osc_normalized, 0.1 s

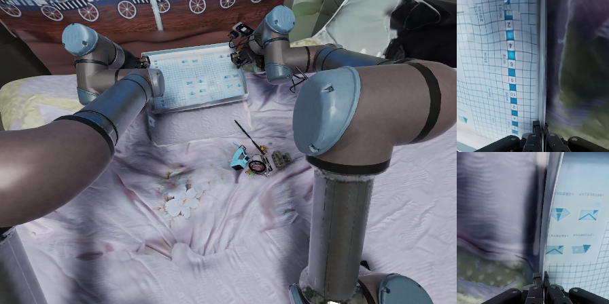R 832 -153 91, 42 25 -87, -10 97 23, 4. L 844 210 119, 44 -27 -86, 1 96 -29, 4. Camera 162 36 785, 40 -9 -91, -21 -98 0

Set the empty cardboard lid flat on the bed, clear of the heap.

[-0.001, -0.003, 0.006, -0.008, 0.007, -0.001, 1.00, 0.000, -0.003, 0.003, 0.000, 0.000, 0.000, 1.00]
